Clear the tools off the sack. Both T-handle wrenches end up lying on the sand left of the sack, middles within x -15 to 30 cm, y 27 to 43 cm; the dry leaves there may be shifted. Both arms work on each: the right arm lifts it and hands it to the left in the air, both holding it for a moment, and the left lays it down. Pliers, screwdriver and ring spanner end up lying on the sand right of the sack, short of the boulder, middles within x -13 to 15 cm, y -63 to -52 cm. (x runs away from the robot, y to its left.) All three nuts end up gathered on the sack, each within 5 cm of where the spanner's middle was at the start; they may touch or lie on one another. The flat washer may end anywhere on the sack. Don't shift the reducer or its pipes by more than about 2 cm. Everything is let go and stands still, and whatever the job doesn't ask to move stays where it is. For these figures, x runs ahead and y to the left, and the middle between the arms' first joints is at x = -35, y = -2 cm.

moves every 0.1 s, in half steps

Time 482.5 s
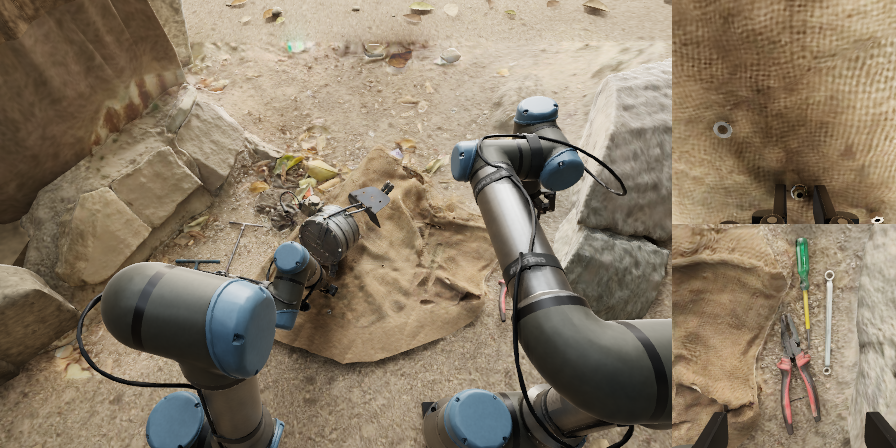C557 R616712389521597486592476470087 L491776370518597518413507549021

hold
hold
hold
L500502500
hold
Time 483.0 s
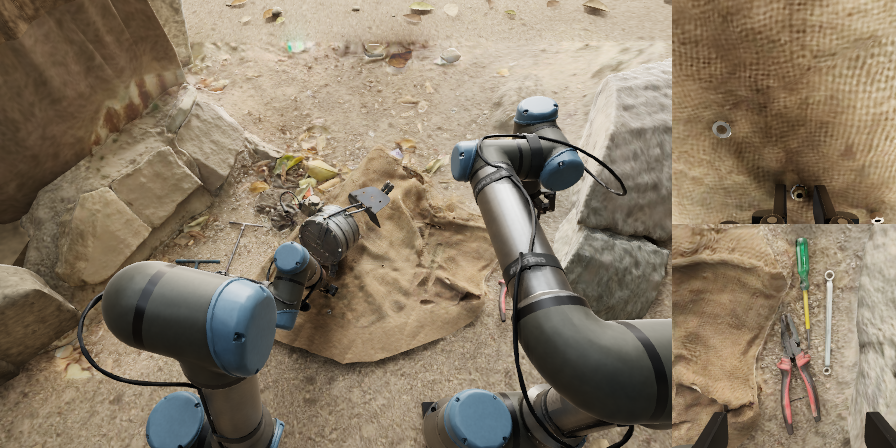C557 R616712389521597486592476470087 L491776371518597518413507549021

L502502500
L500500500
hold
L498498500
L498496500
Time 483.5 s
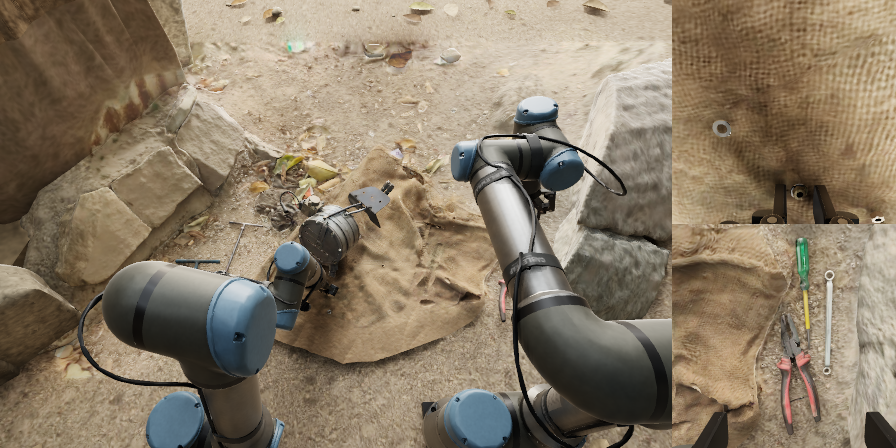C557 R616712389521597486592476470087 L491776371517597518413507549021

L498494500
L500494502
L500496502
L500498502502500500492
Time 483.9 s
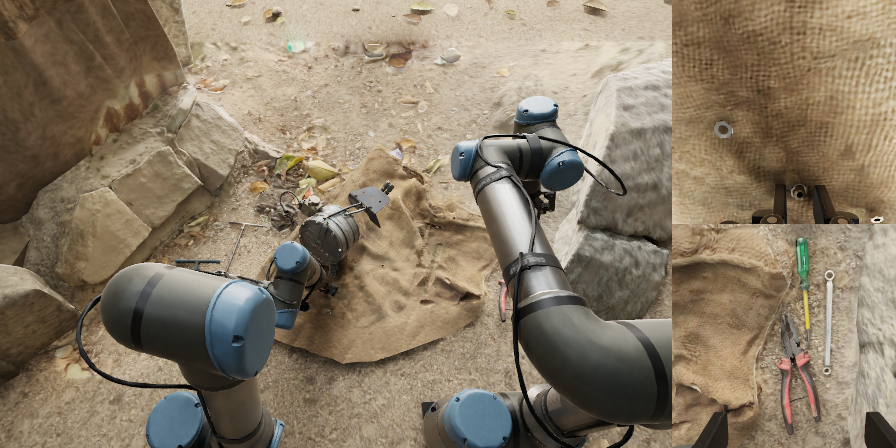C557 R616712389521597486592476470087 L491776370517597518413507549021

L500498504502500500492
L500500502500500500479
L500500500500500500486
L502500500500500500487
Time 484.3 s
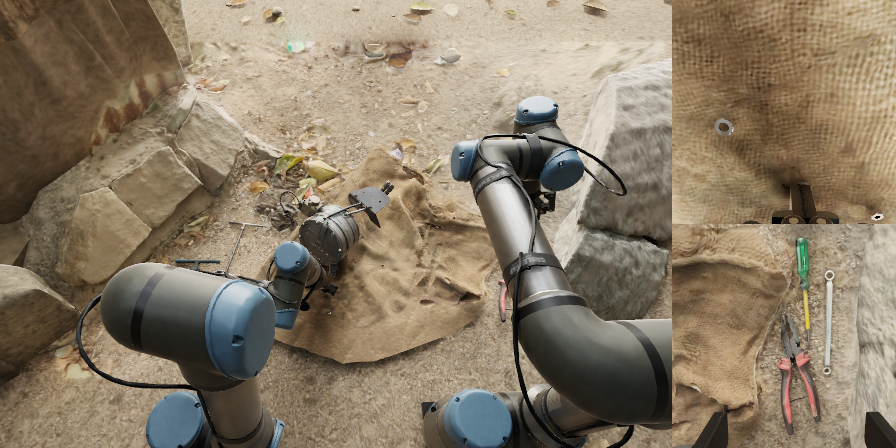C557 R616712389521597486592476470087 L491775371518597518413507549000

hold
hold
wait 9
L498490498
L496480496
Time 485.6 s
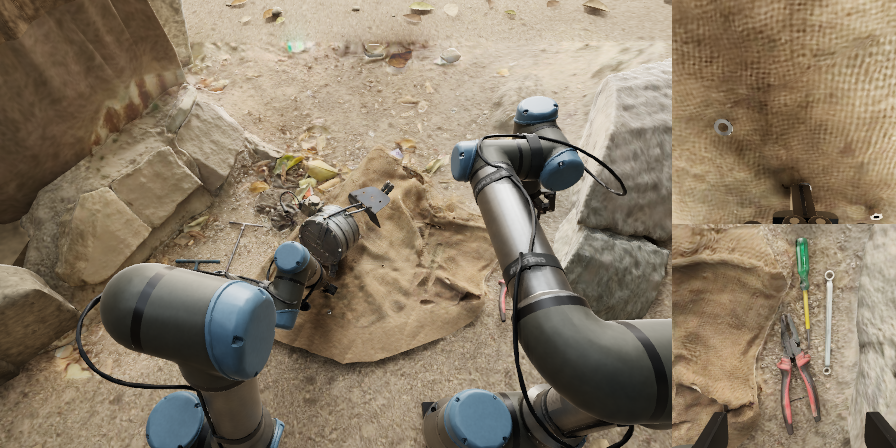C557 R616712389521597486592476470087 L491775370517597518413506549000

L491456493500500500521
L487442490500500500521
L491456493500500500520
L496480498500500498508
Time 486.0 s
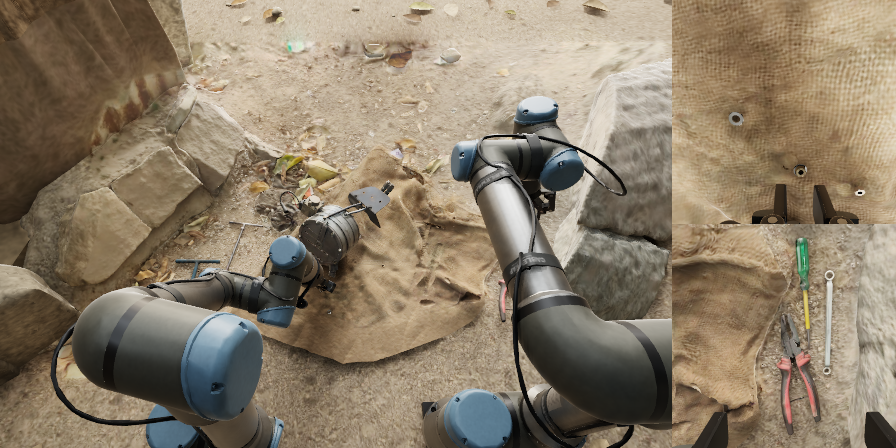C557 R616712389521597486592476470087 L490767369517597518413506549021

hold
hold
hold
hold
L498504502502514498500
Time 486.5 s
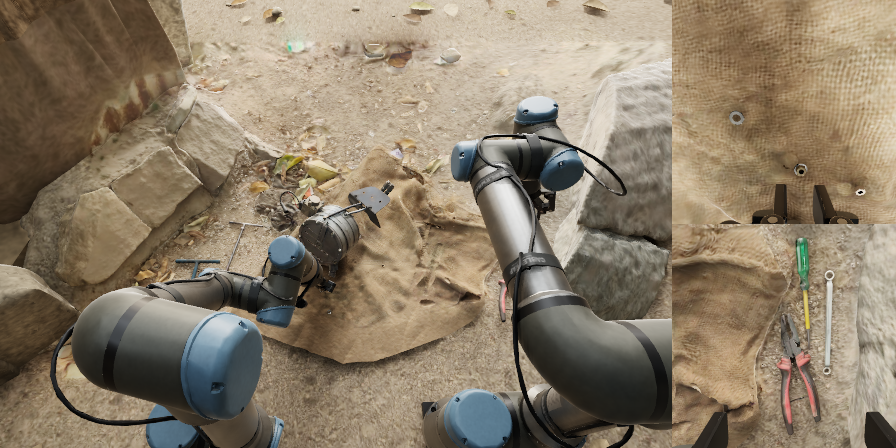C557 R616712389521597486592476470087 L490767369518597518414507550021

L500510504504528496500
L500514504504540496500
L500516502502540496500
L500516502503538494500
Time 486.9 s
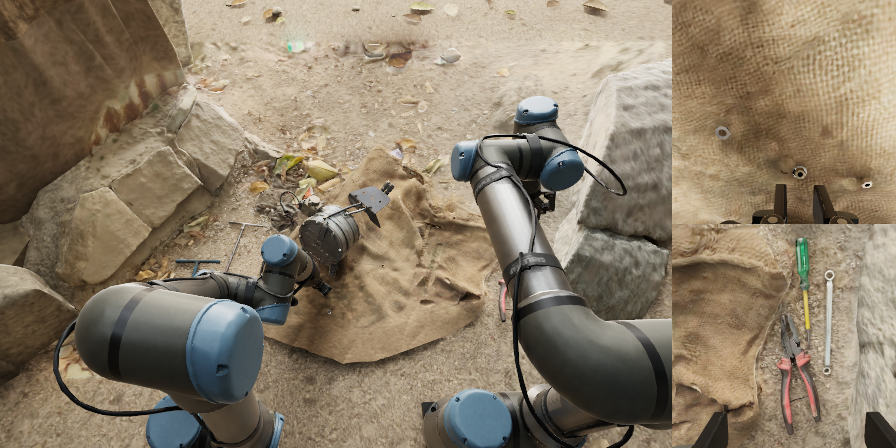C557 R616712389521597486592476470087 L490769370524596515428507569021

L502514502503536494500
L502510502502524496500
L500508500502522498500
L500508502502522496500
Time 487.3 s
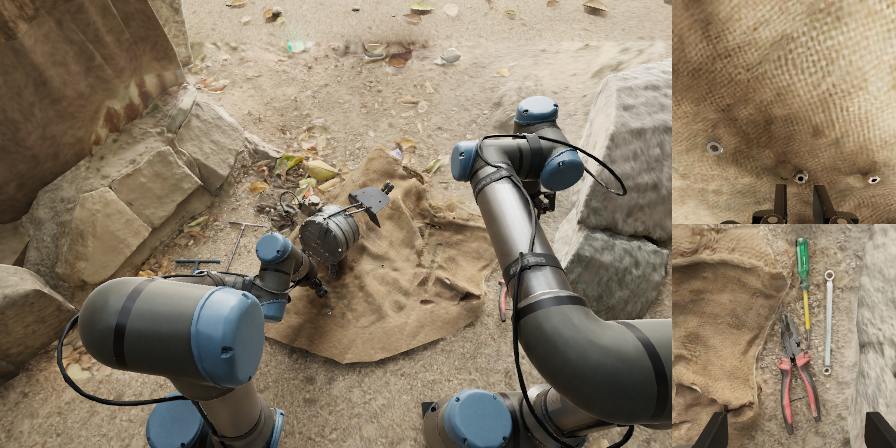C557 R616712389521597486592476470087 L490771370529595513439508579021

L500510504502526496500
L502510502500522496500
L502508502500516498500
L500508502500514498500
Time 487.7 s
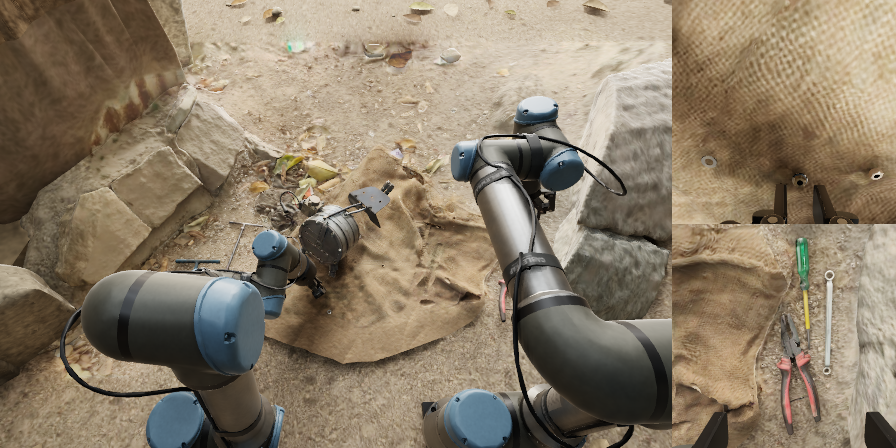C557 R616712389521597486592476470087 L490772370532594509452508588021

L500508502500512498500
L500506502500512498500
L502506500500510498500
L500504502500506500500
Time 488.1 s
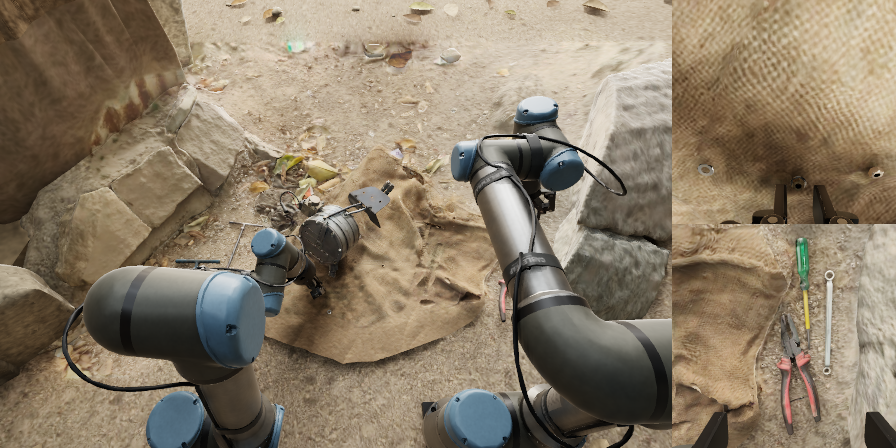C557 R616712389521597486592476470087 L490773370534594507458508591021

L502504500
L502504502
L502506500
L502506500500502500500
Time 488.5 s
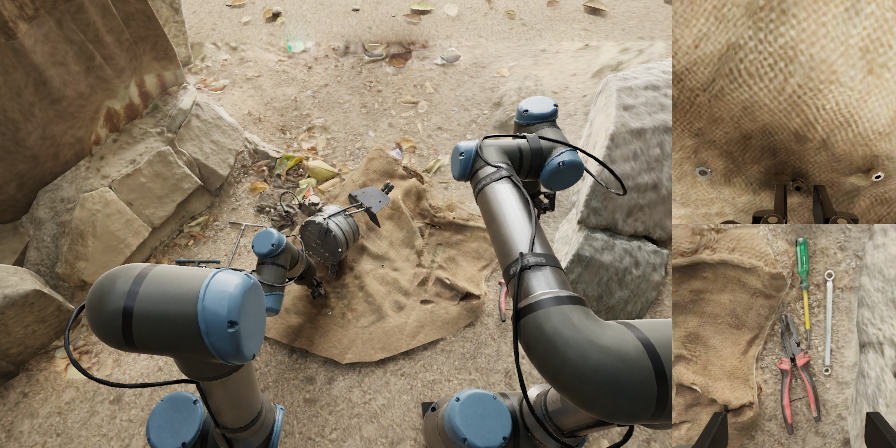C557 R616712389521597486592476470087 L490774371534594507459508591021

L502506500
L504508500
L504506500
L504504500
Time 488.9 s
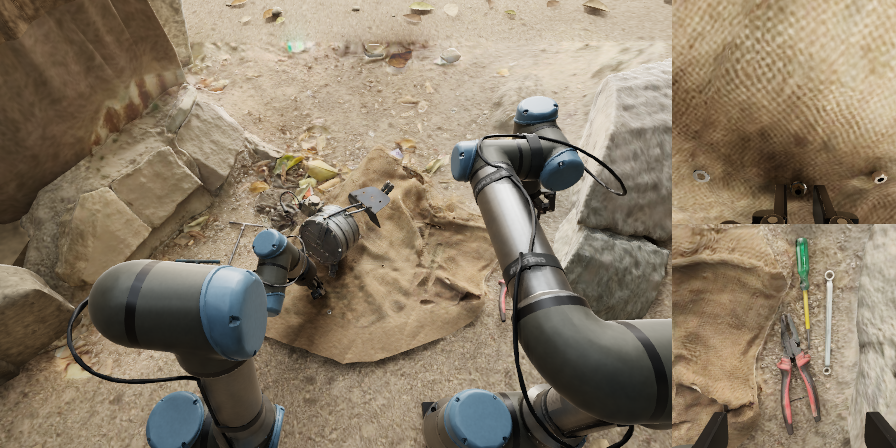C557 R616712389521597486592476470087 L490775371534594507460508591021

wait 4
L500502500500502498500
hold
hold
L500502498
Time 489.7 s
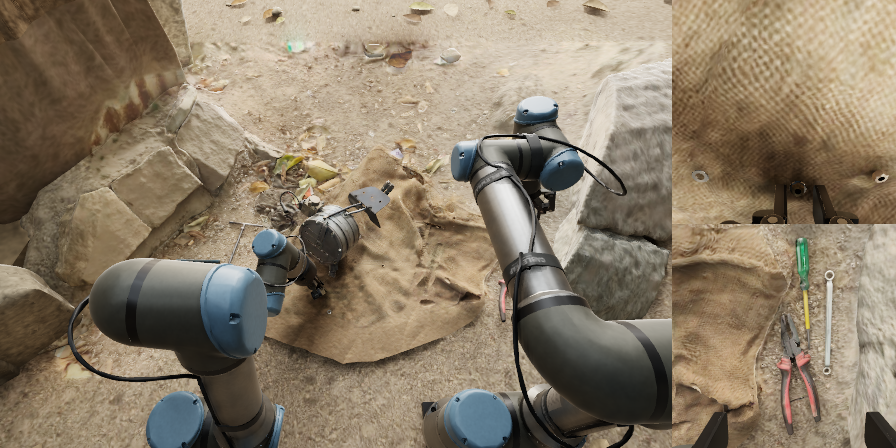C557 R616712389521597486592476470087 L491775371535594507461508592021

hold
L500502498
L500502500
hold
L502502500
hold
L502502500
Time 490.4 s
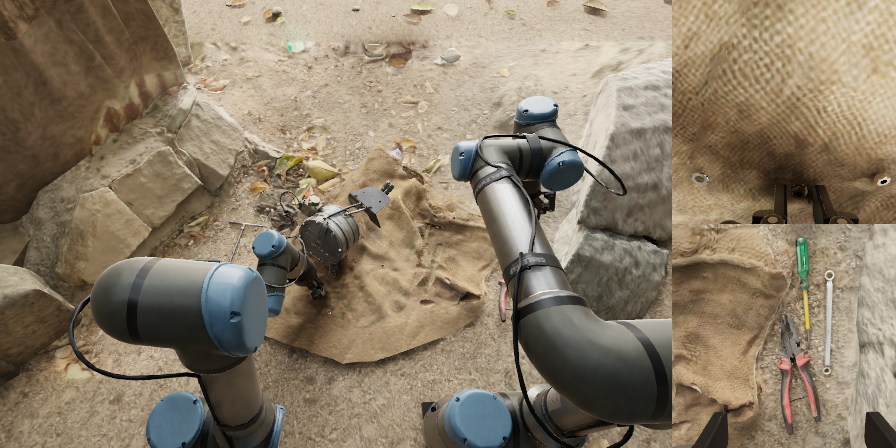C557 R616712389521597486592476470087 L491776371535594507461508592021

hold
L502502500
hold
L500502500
L500502502
hold
L500502500
L500500500
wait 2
L500498500
L498496498
L498494498
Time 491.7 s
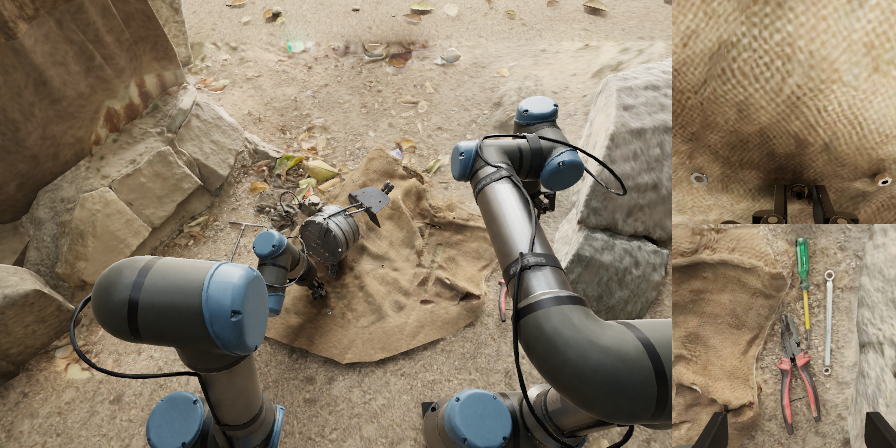C557 R616712389521597486592476470087 L491776371535594506461508592021

L498496500
hold
L500500502500500500492
L500500502500500500492
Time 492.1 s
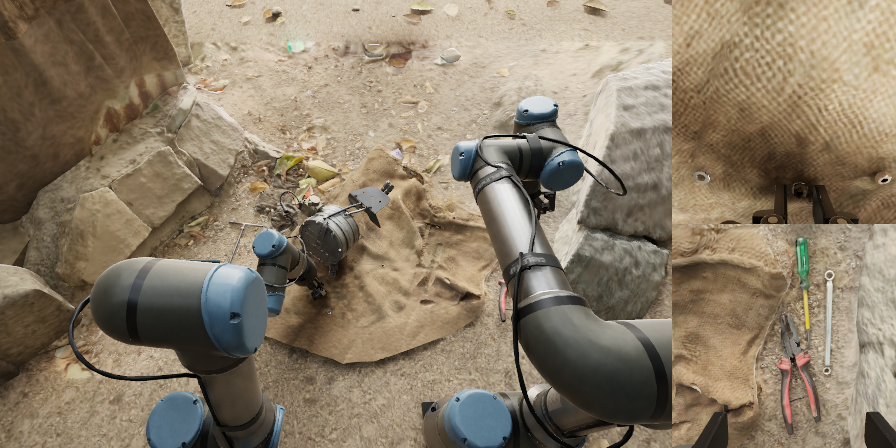C557 R616712389521597486592476470087 L491776371535594506461508592017

L500500500500500500479
L500502500500500500486
L500502500500500500487
L500500500500500500492
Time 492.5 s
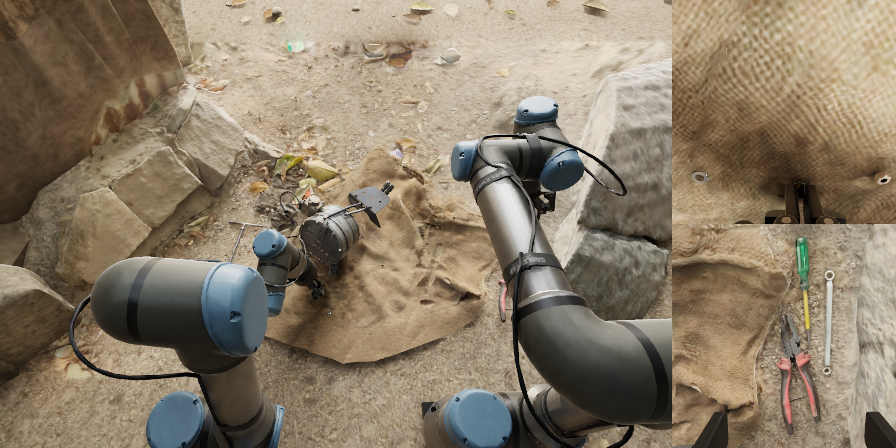C557 R616712389521597486592476470087 L491776371535594507461508592008

L500500500500500500492
L500500500500500500492
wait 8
L500480498500498500492
L500458498500496500492
L534438498500484504492
L570436502501474506492
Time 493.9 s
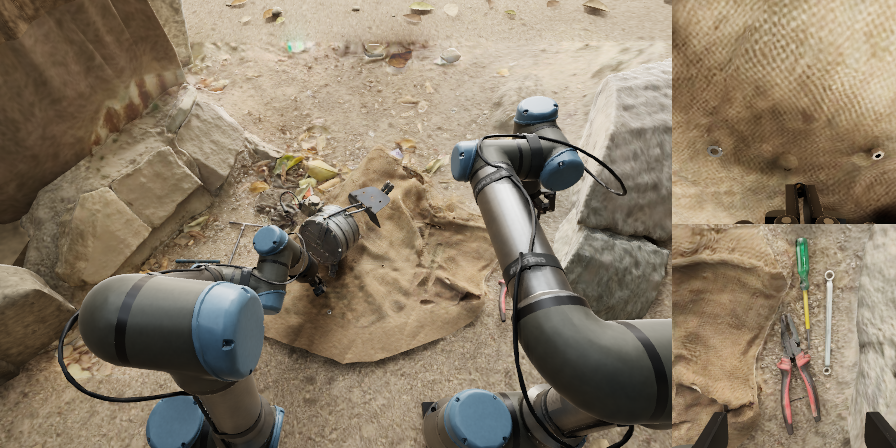C557 R616712389521597486592476470087 L494768370533594508455508589008

L597436499501466508492
L595436501501466508492
L595434501499466508492
L595434501499468508492
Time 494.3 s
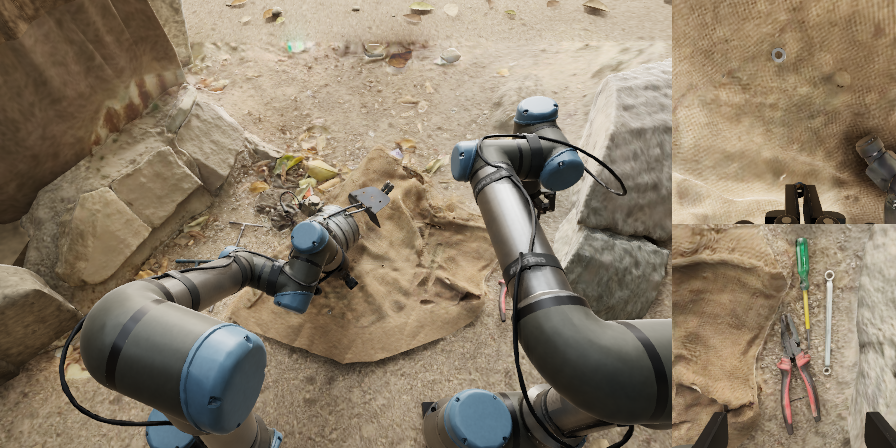C557 R616712389521597486592476470087 L511757371525596515437505577008

L561458499500480504492
L526482499500492502492
hold
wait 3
L509508511500496500492
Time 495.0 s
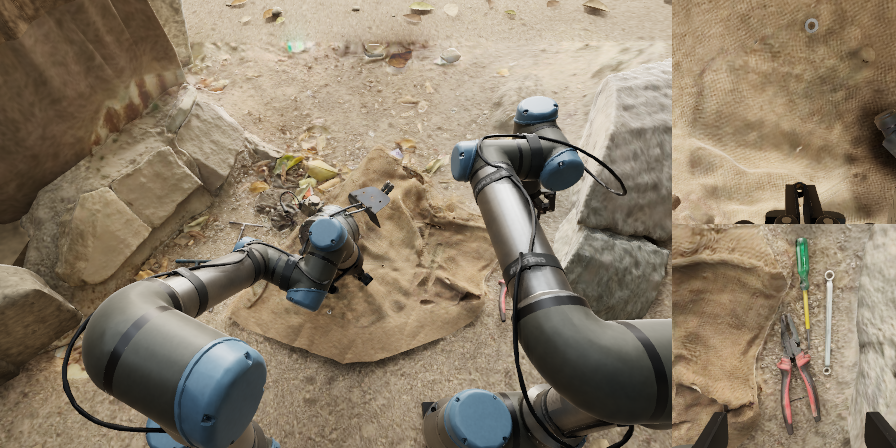C557 R616712389521597486592476470087 L517753371523596516432504573008

L532526536496486502492
L563552566492476503492
L585574580489468505492
L584582572489470505492
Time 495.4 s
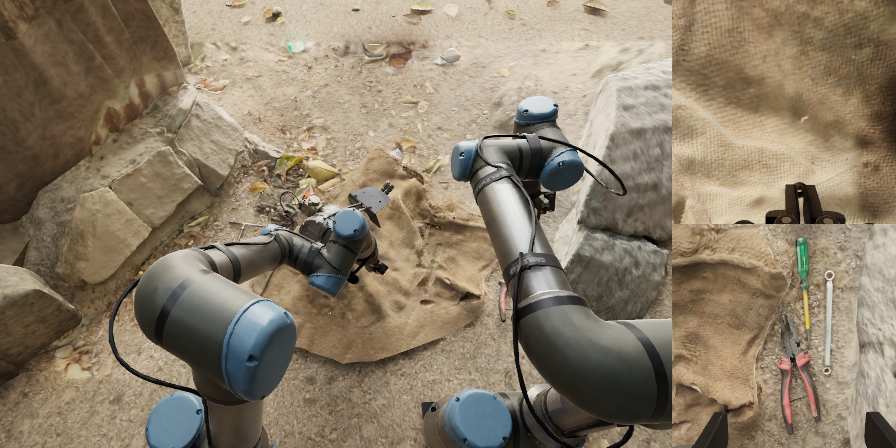C557 R616712389521597486592476470087 L528763382519597515421506562008

L561564547494478503492
L528532521496490502492
L508510503
hold
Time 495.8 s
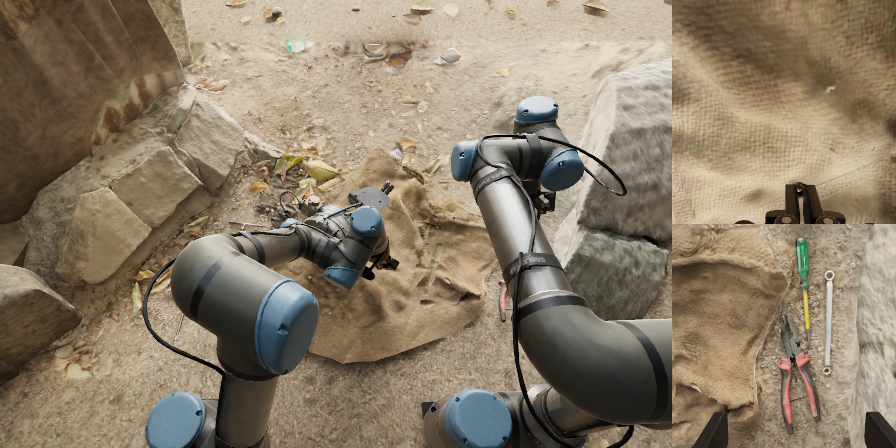C557 R616712389521597486592476470087 L534769387517598513417507556008

hold
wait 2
L502508502
L504516504
L504522504
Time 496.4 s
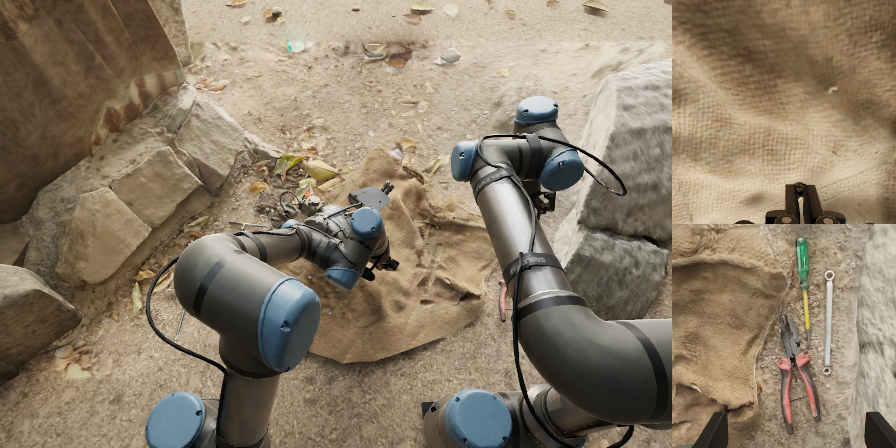C557 R616712389521597486592476470087 L534771387517598513417507556008

L506522505
L504520502
L504518502
L502512502
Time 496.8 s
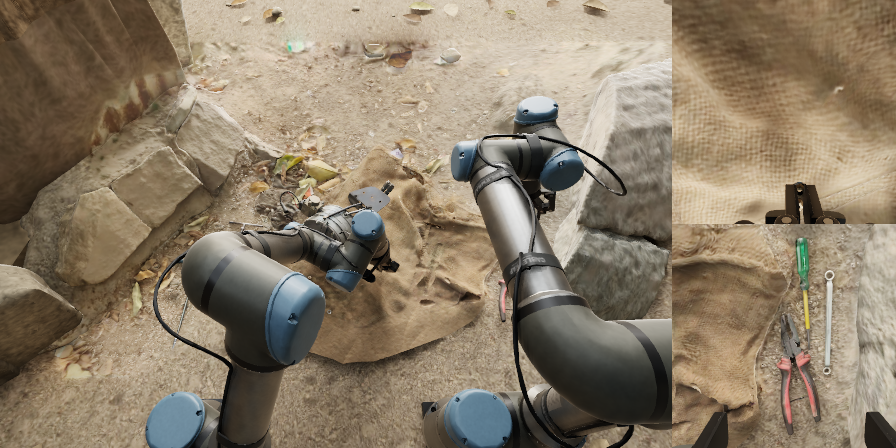C557 R616712389521597486592476470087 L535774388517598513417507556008

L502512502
L502504502500500500514
L502502500500500500514
L500498500500500500514
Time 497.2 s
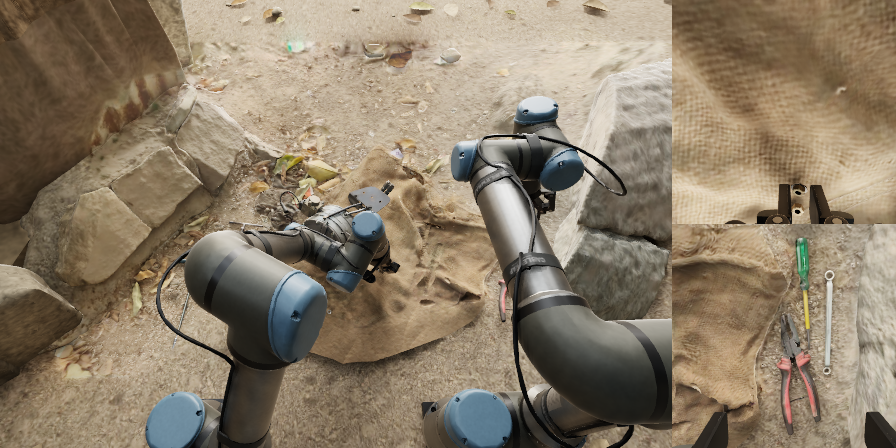C557 R616712389521597486592476470087 L535776388517598513417507556019

L500500500500500500505
hold
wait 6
L494480495
L489460491
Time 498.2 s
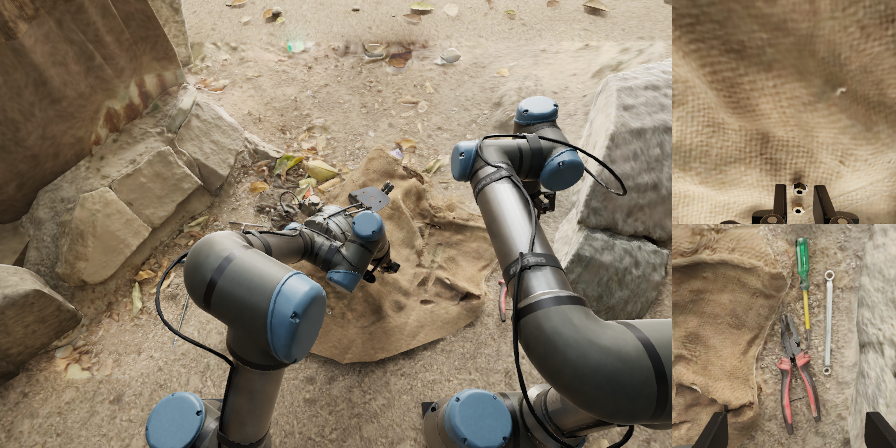C557 R616712389521597486592476470087 L534774387517598513417507556021

L463438472500498502500
L443434453
L426432441500496504500
L424434439
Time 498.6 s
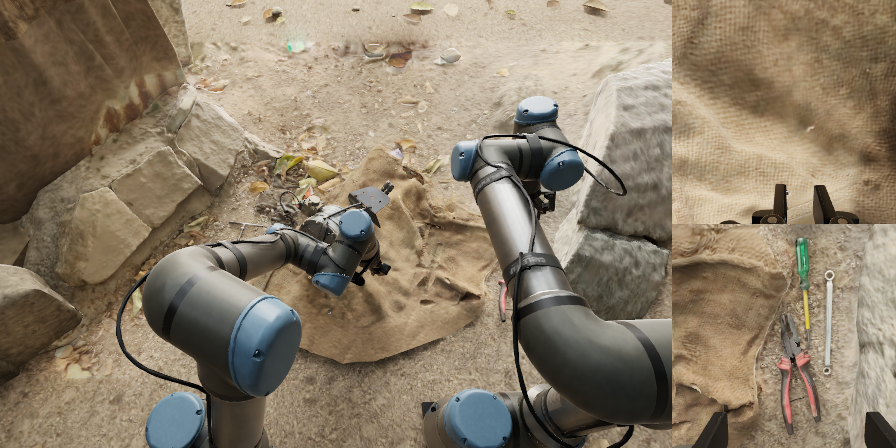C557 R616712389521597486592476470087 L524762379515598513416506554021

L424434439500496504500
L424434439
L452458462
L478482485
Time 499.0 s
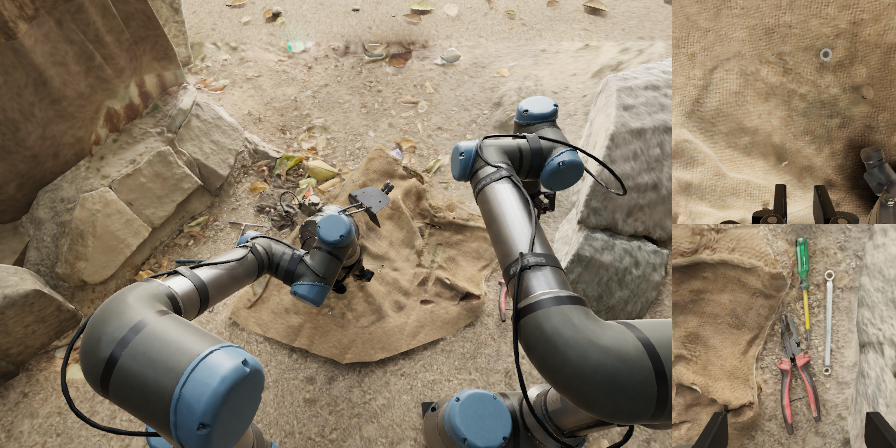C557 R616712389521597486592476470087 L513752370514598513415505553021

hold
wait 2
L485508506498500504500
L449526524497504508500
L402546543495510511500
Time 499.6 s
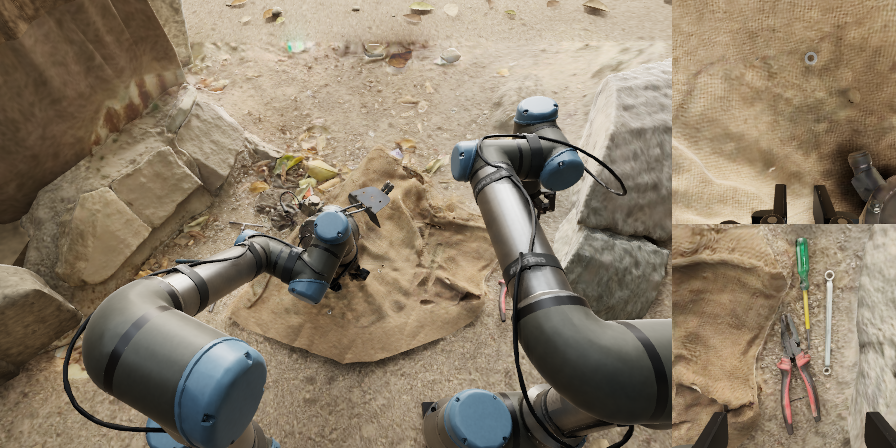C557 R616712389521597486592476470087 L508755372511599511416503555021

L369560552495514511500
L358562546493516511500
L373556534493514509500
L411538520493510507500
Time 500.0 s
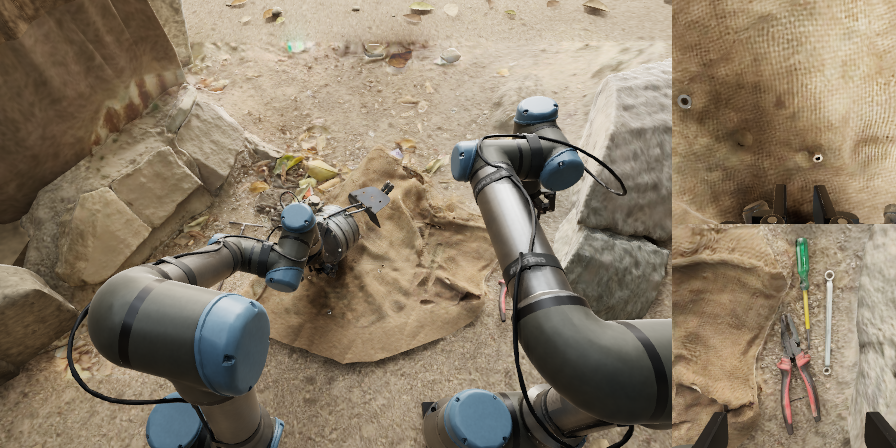C557 R616712389521597486592476470087 L484766380505600506421500562021

L461518508498504504500
L490504501
hold
hold
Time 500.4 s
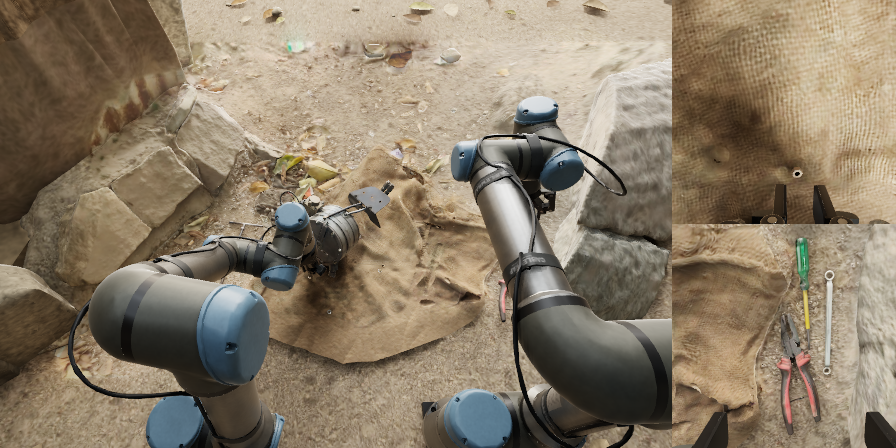C557 R616712389521597486592476470087 L481767380504600505422500563021

hold
L500504500506488497500
L500508500515476494500
L500510500519468490500
L500508500521468490500
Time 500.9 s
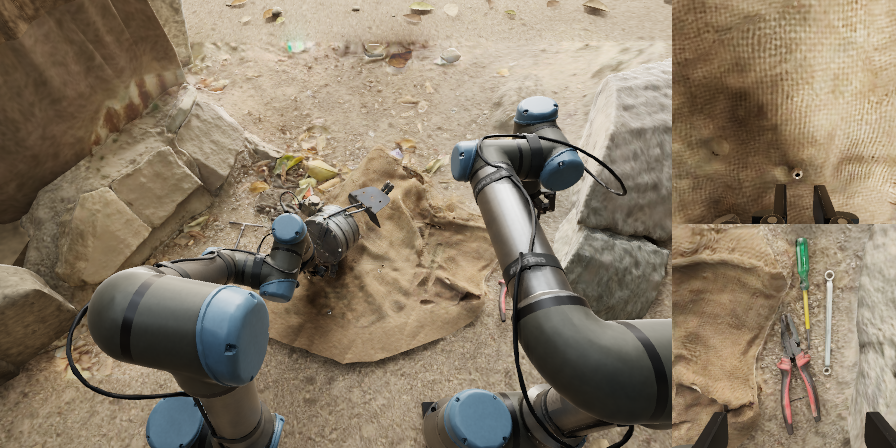C557 R616712389521597486592476470087 L481769380507599515414498551021

L500508500519466490500
L500510500521466492500
L500512500519468492500
L500512498519468492500
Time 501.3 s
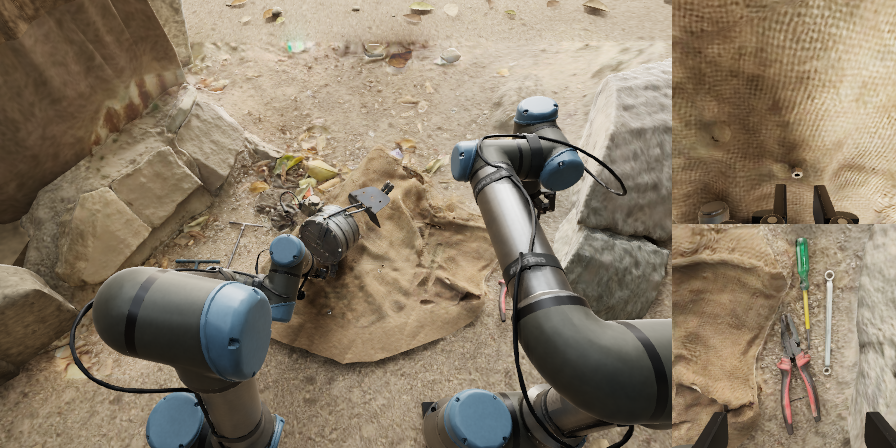C557 R616712389521597486592476470087 L481770381507595529405498531021

L500508498511480493500
L500508498511480495500
L500508500513480495500
L500508500513478495500
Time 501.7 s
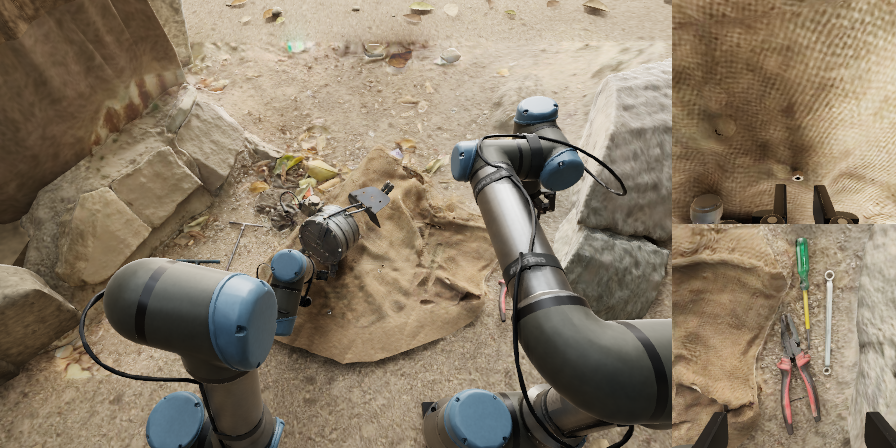C557 R616712389521597486592476470087 L481772381506593537402499519021

L500508500509486495500
L502506500506490497500
L500508500506490497500
L502506500506492499500
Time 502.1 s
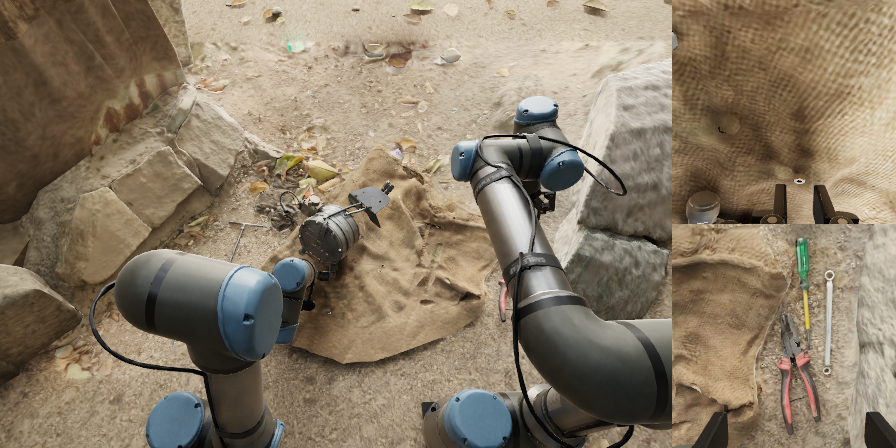C557 R616712389521597486592476470087 L481773381505590543401501510021

L500508500504492498500
L502506500504492498500
L500506500
L500504500
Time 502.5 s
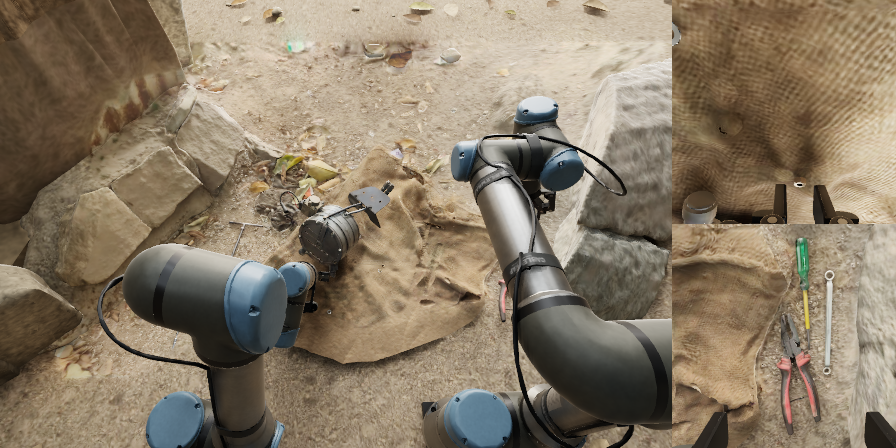C557 R616712389521597486592476470087 L481774381504589545400502506021

L500506502
L500506502
L500506504
L500504504
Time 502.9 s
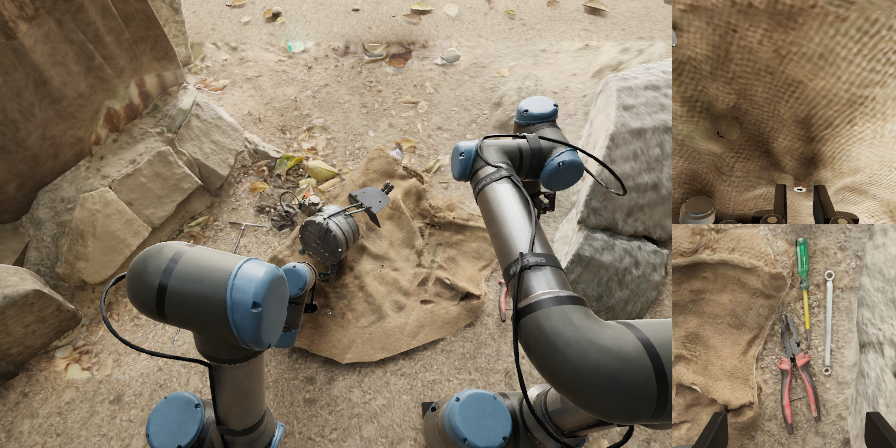C557 R616712389521597486592476470087 L481775381504589545400502506021

L500504504
L502504504
L502504504
hold
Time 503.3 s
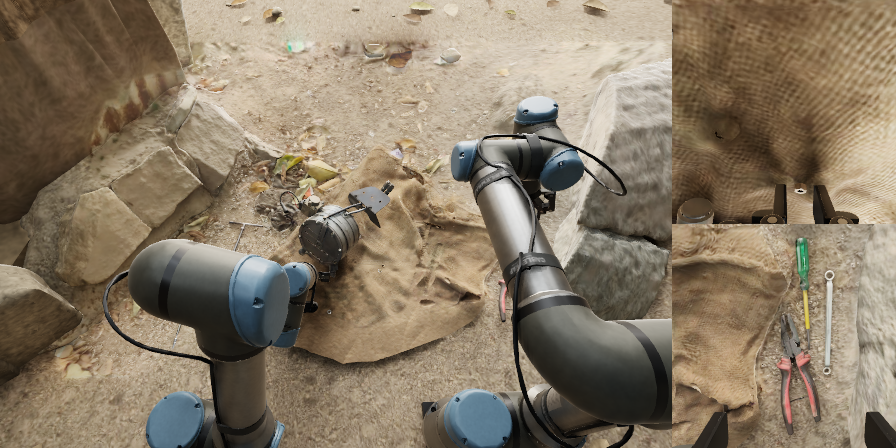C557 R616712389521597486592476470087 L481775382504589545400502506021

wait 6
L500502500
hold
hold
L500502502
hold
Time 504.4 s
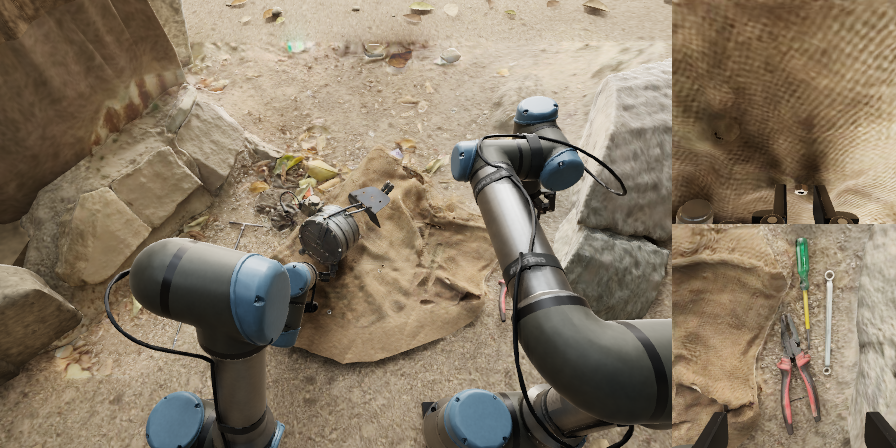C557 R616712389521597486592476470087 L481776382504589545400502506021

hold
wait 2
L500502500
hold
L500502500
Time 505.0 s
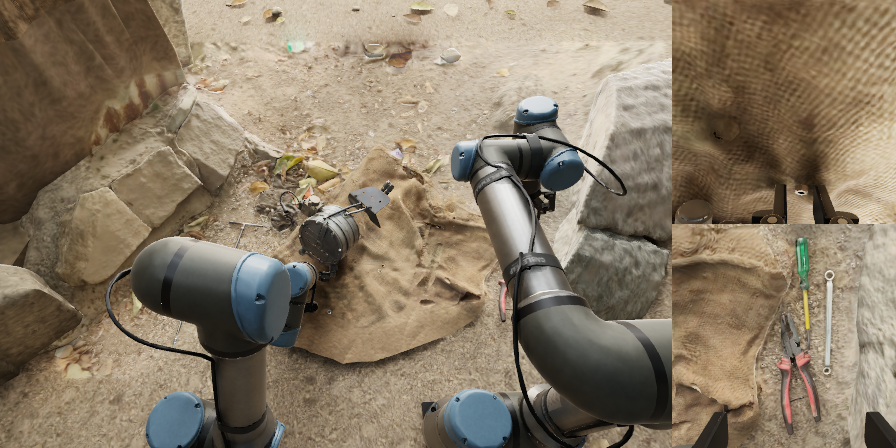C557 R616712389521597486592476470087 L481776382504589545400502506021

L500502500
L500504500
hold
L500500500
hold
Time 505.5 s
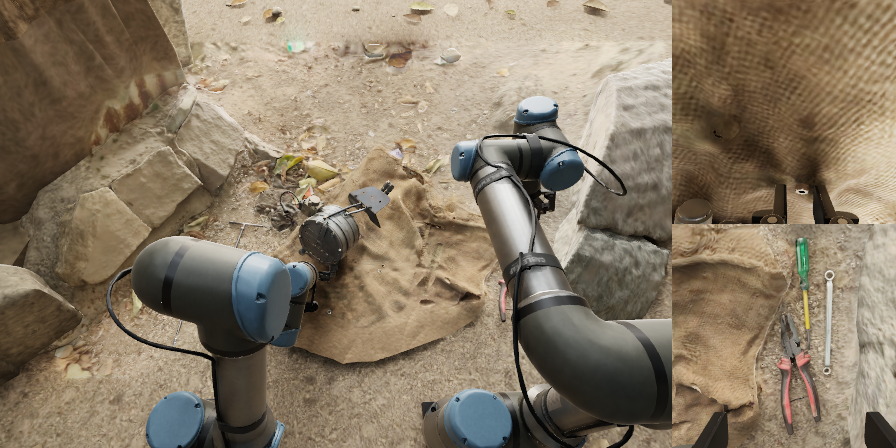C557 R616712389521597486592476470087 L481776382504589545400502506021

L500498500
L500496500
L500494502
L500494502
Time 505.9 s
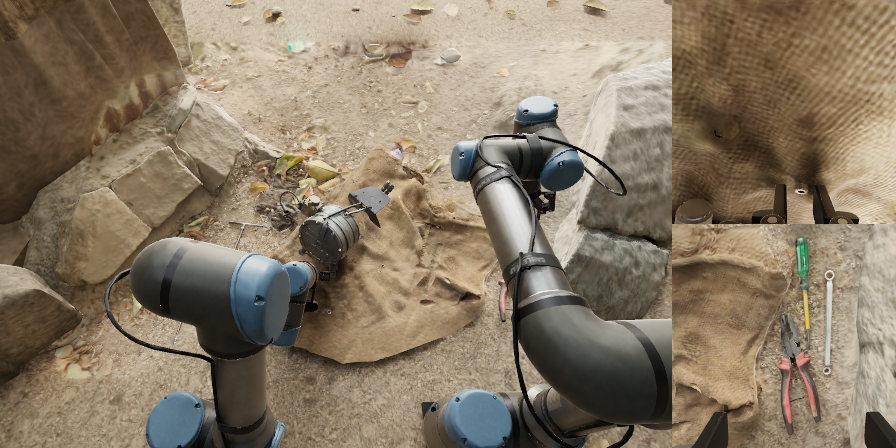C557 R616712389521597486592476470087 L481776382504589545400501506021

L500496502
L502498502502500500478
L502498502502500500478
L500498500502500500480
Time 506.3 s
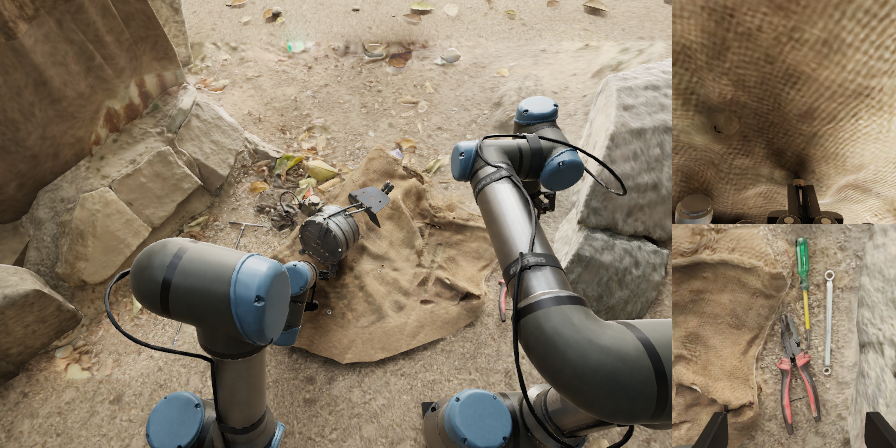C557 R616712389521597486592476470087 L481775383504589546400501506005

L500500498500500500494
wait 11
L500496498
L500492498
L500492498500500500517
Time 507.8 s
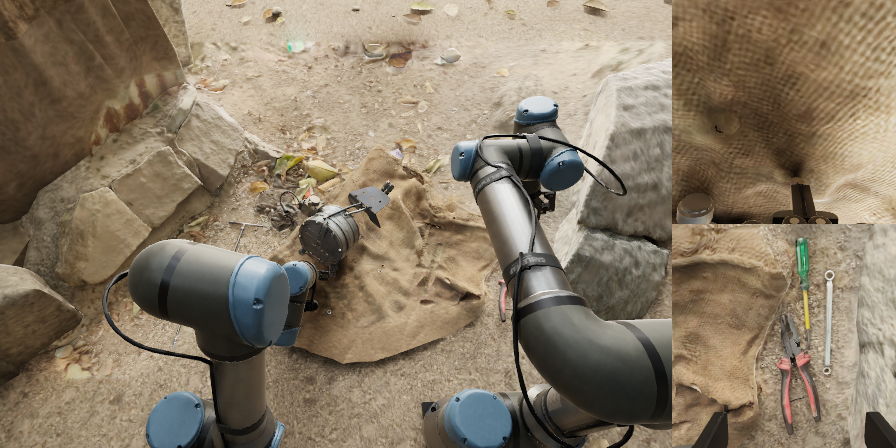C557 R616712389521597486592476470087 L481775382504589545400501506000

L500494498500500500517
L500498498500500500517
hold
hold
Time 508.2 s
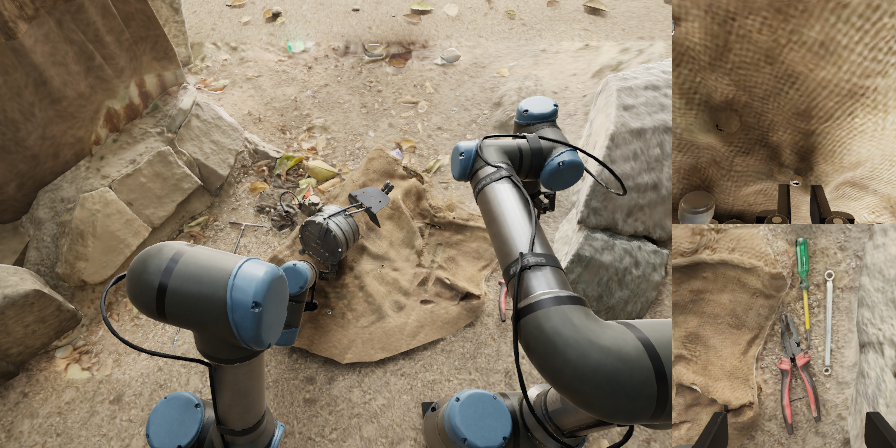C557 R616712389521597486592476470087 L481774382504589545400501506017

hold
L502500502502502502500
L504500502502504504500
L504502504501504508500
L504502504501504508500
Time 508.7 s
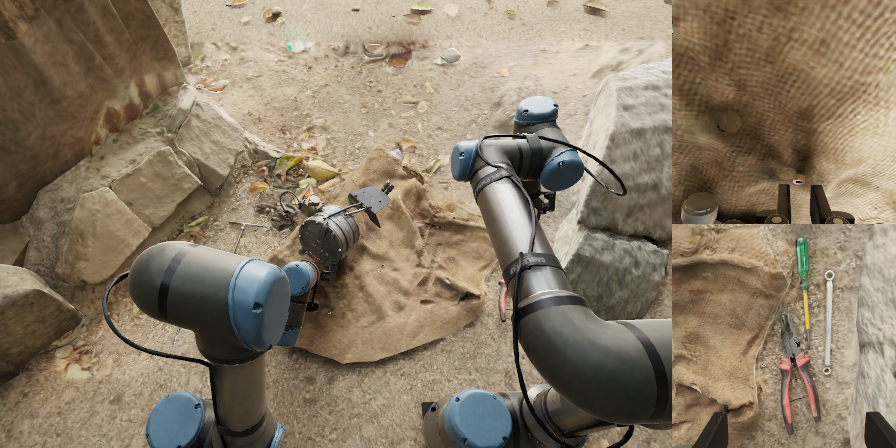C557 R616712389521597486592476470087 L482774383502589546400498508017

L504504504501504510500
L502502502499504506500
L502504502
L498504500
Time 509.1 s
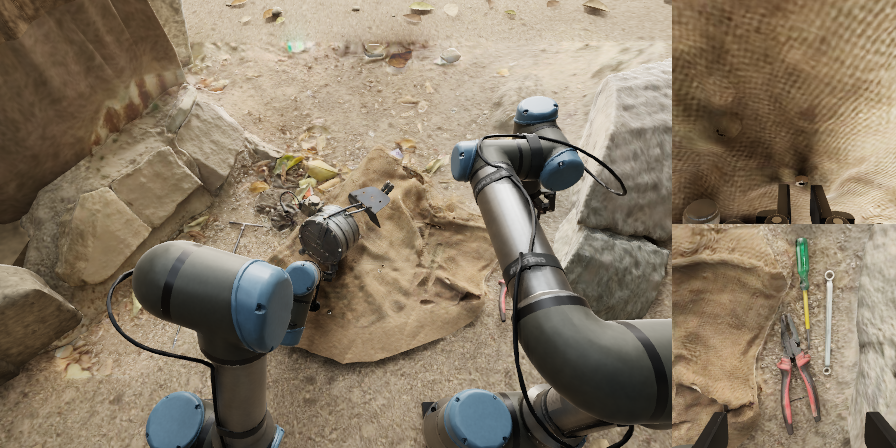C557 R616712389521597486592476470087 L482775383500589546401495510017

L498504502
L498504502
L498506500
L498504500
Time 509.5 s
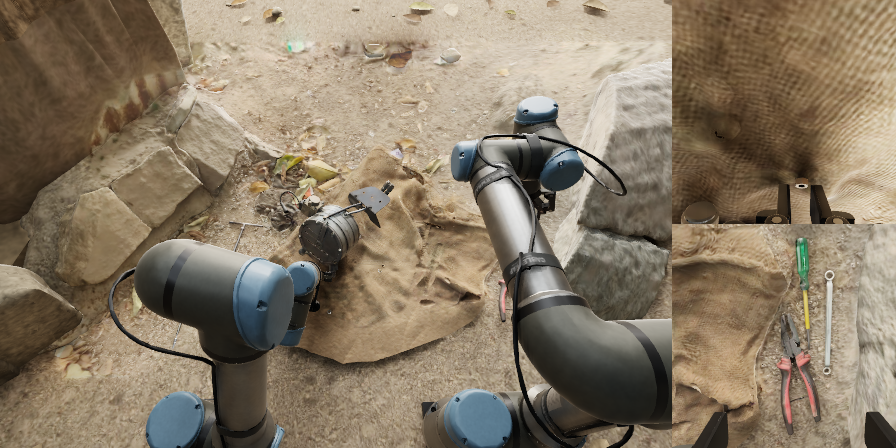C557 R616712389521597486592476470087 L482775383500589546401495510017

L498504500
hold
L498504500
hold
L498504500
hold
hold
L500502500
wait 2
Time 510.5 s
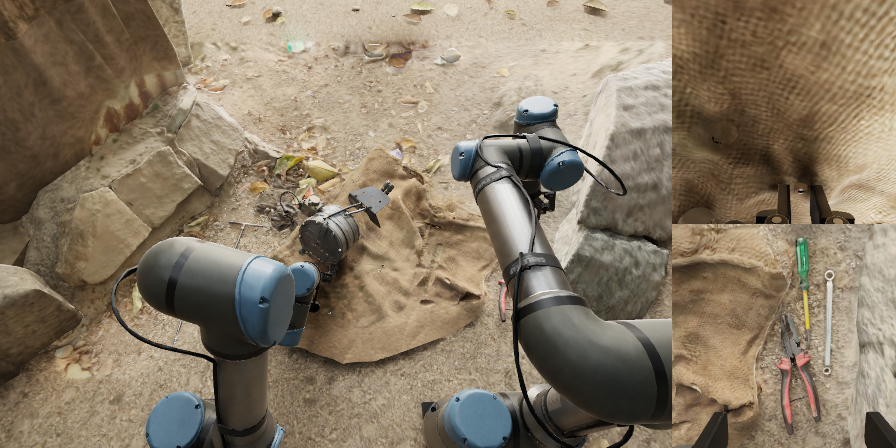C557 R616712389521597486592476470087 L482776383500589546401495510017

hold
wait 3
L500502500500500500482
L500502500500500500482
L500500500500500500483
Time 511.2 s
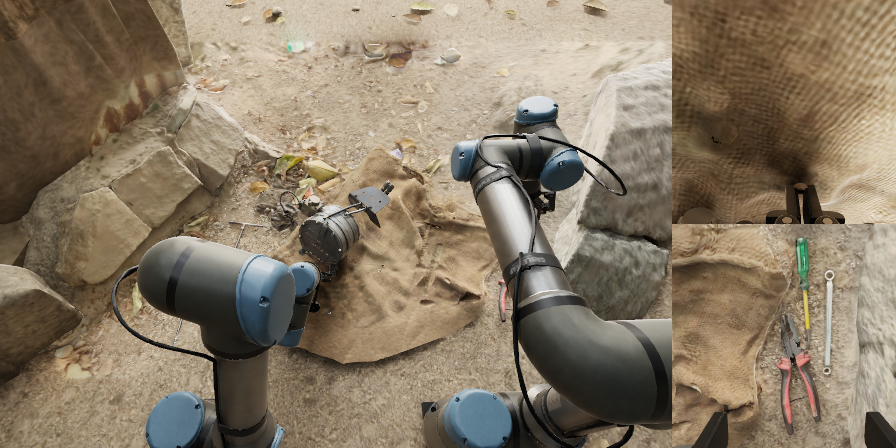C557 R616712389521597486592476470087 L482776383500589546401495510007

L500500498500500500493
L500500498500500500493
L500500498500500500493
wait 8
L501486490
L502470482
L526450467498500500493
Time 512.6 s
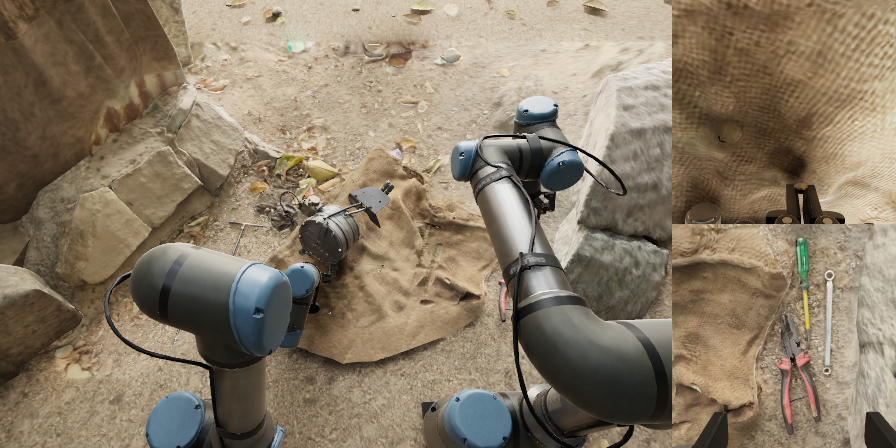C557 R616712389521597486592476470087 L482773380500589545401495510007

L547442457496500500493
L566438449494500499493
L568438449494500499493
L570438450494500499493
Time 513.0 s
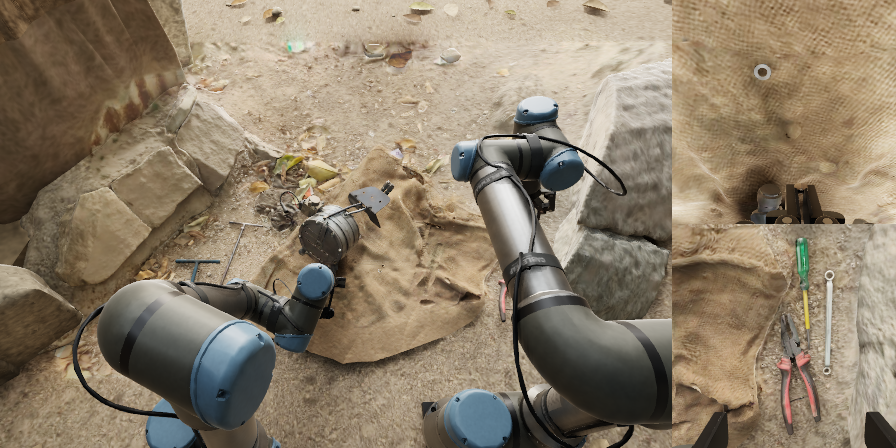C557 R616712389521597486592476470087 L493763371500591541401495510007

L570438450494500499493
L546460469
L521482488
hold
